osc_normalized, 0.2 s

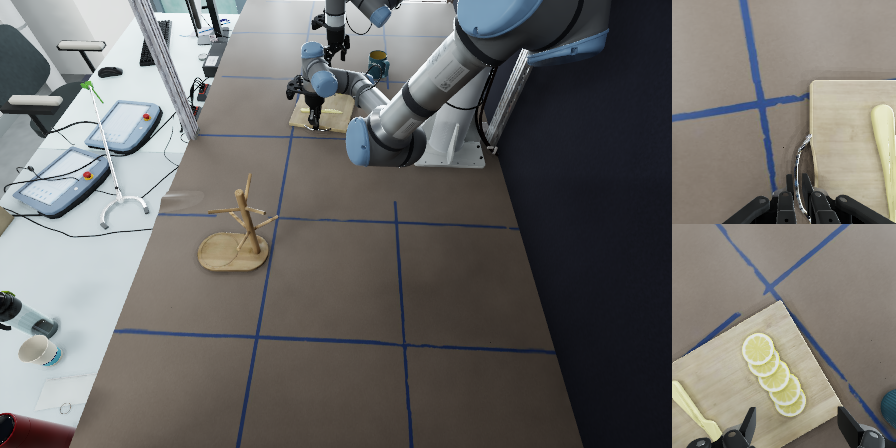R 432 -322 121, -1 0 -100, -64 -77 0, 88. L 501 -38 36, 0 0 -100, -16 -99 0, 15. Camera 379 1117 999, 2 -58 -82, -100 -4 0

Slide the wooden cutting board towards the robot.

[0.000, 0.000, 0.000, 0.000, 0.000, 0.000, -1.00, 0.003, -0.003, -0.009, 0.000, 0.000, 0.000, 0.66]
